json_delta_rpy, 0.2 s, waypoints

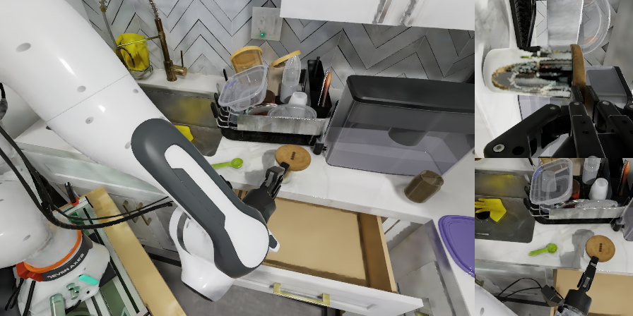R 524 -262 325, 97 25 -1, 1 1 100, 10. Camera 176 -466 782, 46 50 -73, 74 -67 0

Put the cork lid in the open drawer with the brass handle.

{"arm": {"position": {"x": -29.1, "y": -1.6, "z": 34.2}, "rotation": {"roll": 0.4, "pitch": -0.6, "yaw": 0.7}, "grip": 0.00}}
